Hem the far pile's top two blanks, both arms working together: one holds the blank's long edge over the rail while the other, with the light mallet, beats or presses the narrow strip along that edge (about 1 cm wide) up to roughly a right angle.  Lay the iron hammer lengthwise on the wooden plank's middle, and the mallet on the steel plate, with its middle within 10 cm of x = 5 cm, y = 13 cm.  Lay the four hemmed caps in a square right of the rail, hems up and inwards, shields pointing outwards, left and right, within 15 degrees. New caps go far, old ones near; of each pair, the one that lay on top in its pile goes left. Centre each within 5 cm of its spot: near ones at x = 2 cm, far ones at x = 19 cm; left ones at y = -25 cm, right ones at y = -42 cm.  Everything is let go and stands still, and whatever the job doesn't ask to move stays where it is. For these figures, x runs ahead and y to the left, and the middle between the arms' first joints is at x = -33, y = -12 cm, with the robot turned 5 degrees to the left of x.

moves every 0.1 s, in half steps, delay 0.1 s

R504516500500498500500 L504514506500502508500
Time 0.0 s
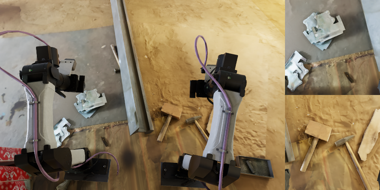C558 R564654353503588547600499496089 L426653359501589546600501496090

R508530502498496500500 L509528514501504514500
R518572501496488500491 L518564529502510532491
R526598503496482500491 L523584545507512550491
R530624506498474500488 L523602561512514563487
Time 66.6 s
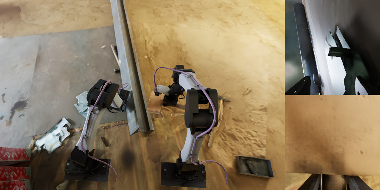C558 R530711369465594496525513596025 L430745399418531548524595480044

R486478495499498510490
R488482497500498508490
R494486498
R498492498
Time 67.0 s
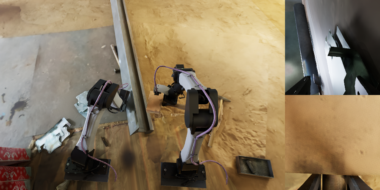C558 R528709369462592495523515596025 L430745399418531548524595480044

R500494500
R500494500
R502494502
R500494502
R502496502
R502496502
hold
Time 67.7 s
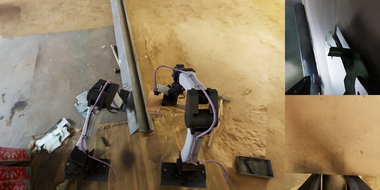C558 R528709368461592495523515596025 L430745399418531548524595480044

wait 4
L498500500
L496500502502498500500
L490502505502496500500
L486502509
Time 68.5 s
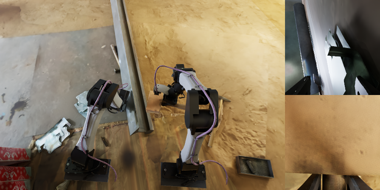C558 R528708369461592495523515596025 L430745399418531548524595480044

L483504511504494500500
L481504515504494498500
L483506515504494498500
L483508515504494500500
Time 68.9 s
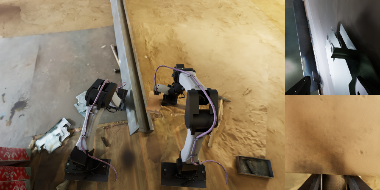C558 R528708369461592495523515596025 L427745400417531546525595482044

L485512513504494500500
L485512513502494500500
L487508511
L491506511502496500500
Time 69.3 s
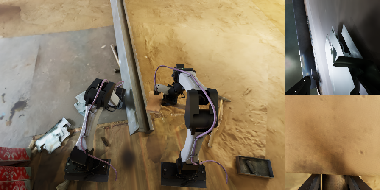C558 R528708369461592495523515596025 L424746402415531543526595484044

L496506506
L500506504
L502504502500500500460
L502500502502500500460
